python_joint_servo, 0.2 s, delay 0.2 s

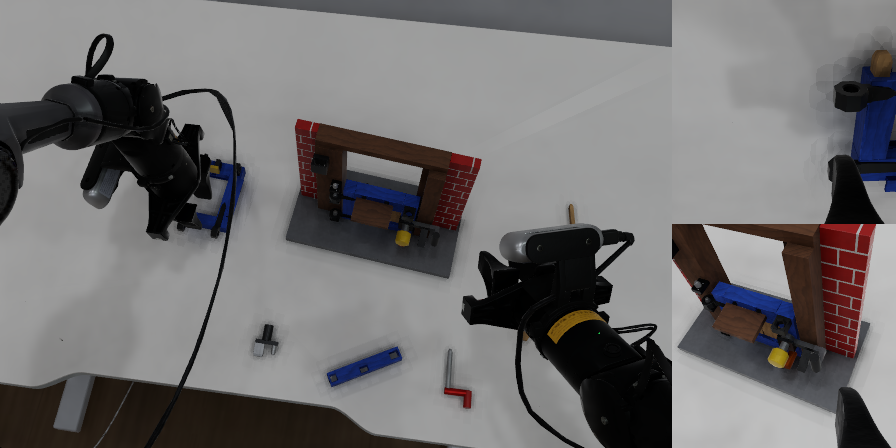R joints 30 81 -18 6 -22 9, 282 -151 190, 70 36 -62, 33 -93 -17, 27. L joints -10 123 -69 -11 39 -86, 359 208 54, -2 -17 -99, 100 -9 0, 35. Camera 5 -17 886, 39 5 -92, 13 -99 0
right.servo_j([0.525, 1.407, -0.315, 0.104, -0.384, 0.156])
right.gripper.move(0.027)
left.servo_j([-0.172, 2.141, -1.198, -0.192, 0.687, -1.502])
left.gripper.move(0.035)

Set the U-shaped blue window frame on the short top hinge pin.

left.servo_j([-0.178, 2.199, -1.201, -0.204, 0.632, -1.490])
